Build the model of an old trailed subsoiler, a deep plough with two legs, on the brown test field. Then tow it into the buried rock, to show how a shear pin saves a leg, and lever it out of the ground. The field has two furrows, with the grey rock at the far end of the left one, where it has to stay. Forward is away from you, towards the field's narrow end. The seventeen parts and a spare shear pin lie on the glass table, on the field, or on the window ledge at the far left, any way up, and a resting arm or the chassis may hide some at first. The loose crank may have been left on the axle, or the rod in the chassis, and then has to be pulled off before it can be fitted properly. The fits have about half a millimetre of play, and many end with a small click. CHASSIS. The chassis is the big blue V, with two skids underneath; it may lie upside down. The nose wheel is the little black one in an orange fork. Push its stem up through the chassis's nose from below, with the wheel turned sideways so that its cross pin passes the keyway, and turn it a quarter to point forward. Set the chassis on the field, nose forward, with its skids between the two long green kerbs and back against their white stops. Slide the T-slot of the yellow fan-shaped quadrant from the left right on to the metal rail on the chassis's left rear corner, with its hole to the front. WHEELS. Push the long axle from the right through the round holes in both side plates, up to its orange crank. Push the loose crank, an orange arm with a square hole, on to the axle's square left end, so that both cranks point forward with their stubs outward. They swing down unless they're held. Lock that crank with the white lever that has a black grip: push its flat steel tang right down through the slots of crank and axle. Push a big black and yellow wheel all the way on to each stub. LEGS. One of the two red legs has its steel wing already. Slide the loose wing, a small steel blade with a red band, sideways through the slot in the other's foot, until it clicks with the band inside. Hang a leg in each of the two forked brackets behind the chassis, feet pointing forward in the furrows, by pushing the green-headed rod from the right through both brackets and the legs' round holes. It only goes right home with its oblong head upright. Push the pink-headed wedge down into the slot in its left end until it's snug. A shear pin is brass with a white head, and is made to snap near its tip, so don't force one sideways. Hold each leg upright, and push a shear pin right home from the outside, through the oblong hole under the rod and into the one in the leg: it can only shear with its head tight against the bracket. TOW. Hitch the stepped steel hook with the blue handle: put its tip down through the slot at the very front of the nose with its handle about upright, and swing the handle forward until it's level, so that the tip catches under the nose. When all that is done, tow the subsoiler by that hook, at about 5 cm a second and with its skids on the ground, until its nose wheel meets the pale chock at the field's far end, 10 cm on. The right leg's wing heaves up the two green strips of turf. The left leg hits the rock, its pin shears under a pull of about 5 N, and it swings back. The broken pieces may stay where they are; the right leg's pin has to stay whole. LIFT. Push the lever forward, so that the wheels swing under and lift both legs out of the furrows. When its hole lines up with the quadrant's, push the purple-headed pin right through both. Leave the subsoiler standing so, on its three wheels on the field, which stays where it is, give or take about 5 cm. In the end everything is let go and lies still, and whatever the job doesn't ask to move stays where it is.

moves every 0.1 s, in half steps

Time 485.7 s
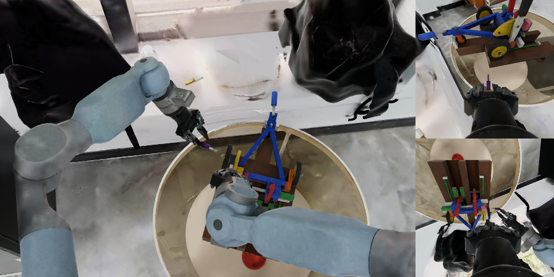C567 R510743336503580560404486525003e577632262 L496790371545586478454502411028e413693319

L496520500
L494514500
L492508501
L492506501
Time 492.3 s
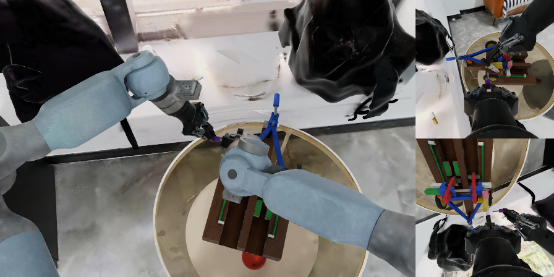C567 R516744360503580560404485524003e583649267 L502756361548587490477502403013e395679312

R508510525
R506508515e505526507
R504510511e508530505
R503512512
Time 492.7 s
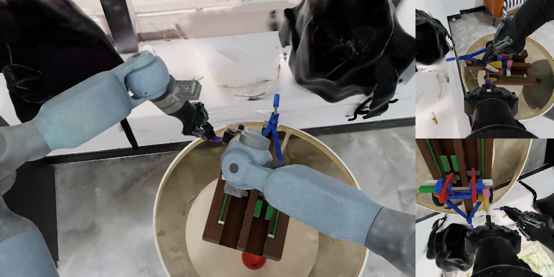C567 R517745363503579561404486524003e584652268 L502756361548587490477502403013e395679312

R504510511
R503506507
R502508506e504522505
R503510507e506528504
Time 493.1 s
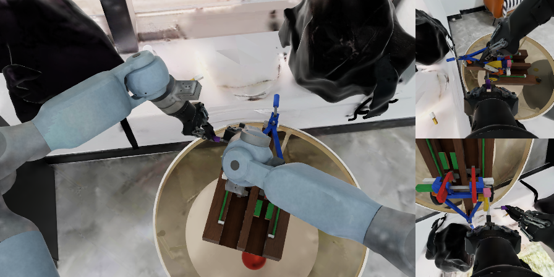C567 R517746365503579561404486524003e584655268 L502756361548587490477502403013e395679312

R503512507
R503510507
R501508504
R501504502
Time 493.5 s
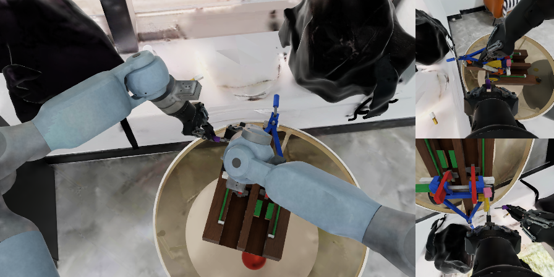C567 R518747366503580560404485525003e584657269 L502756361548587490477502403013e395679312

hold
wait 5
L505502502500504500490
L510504503503508501490
L511508506503508503490
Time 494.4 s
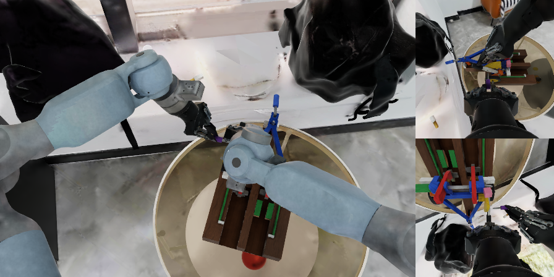C567 R518748366504580560404486525003e584657269 L504756361548587489473503404013e397679313

L505506507
L504504505
L501502504
hold
